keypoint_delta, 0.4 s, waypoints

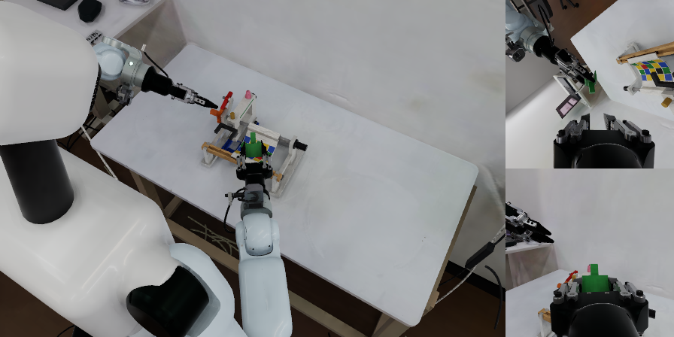R -16 932 691, -3 14 99, 100 0 3, 44. L -120 862 765, 92 32 -23, -8 72 69, 27. Camera 1183, -2 84 55, 100 2 0

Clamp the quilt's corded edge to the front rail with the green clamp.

R476463532538461503450461501 L527458498496509497493509484
